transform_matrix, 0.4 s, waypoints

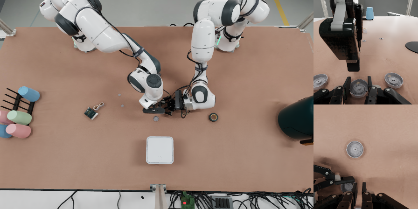R 507 -4 43, 1 -2 -100, -1 -100 2, 13. L 498 21 14, -2 -94 -34, -100 2 0, 35. Camera 855 22 1061, -33 -1 -94, -1 100 -1
right matrix: 1.000 -0.013 0.007 0.507 -0.012 -1.000 -0.021 -0.004 0.007 0.021 -1.000 0.043; gripper: 0.013
left matrix: -0.006 -1.000 -0.016 0.498 -0.345 0.017 -0.938 0.021 0.939 0.000 -0.345 0.014; gripper: 0.035

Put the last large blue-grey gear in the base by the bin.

right matrix: 0.999 0.033 -0.004 0.478 0.033 -0.999 -0.003 -0.185 -0.004 0.003 -1.000 0.067; gripper: 0.038
left gripper: 0.000
